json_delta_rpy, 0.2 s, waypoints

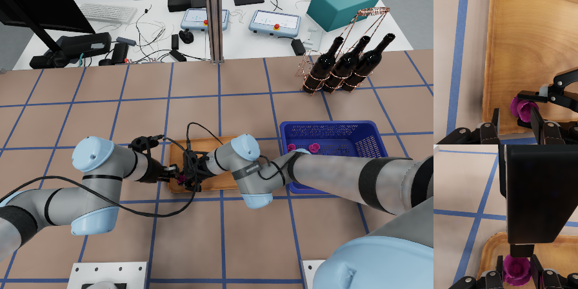R 386 145 36, -10 73 -67, 99 14 0, 34. L 384 173 63, 5 -29 -96, 14 -95 29, 39. Camera 225 -13 697, 41 3 -91, -2 -100 -5

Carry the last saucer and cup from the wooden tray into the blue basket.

{"right": {"rotation": {"roll": -0.2, "pitch": 0.0, "yaw": -0.1}, "grip": 0.29}, "left": {"position": {"x": 0.9, "y": 40.0, "z": 20.0}, "rotation": {"roll": 0.0, "pitch": 0.1, "yaw": -0.1}}}
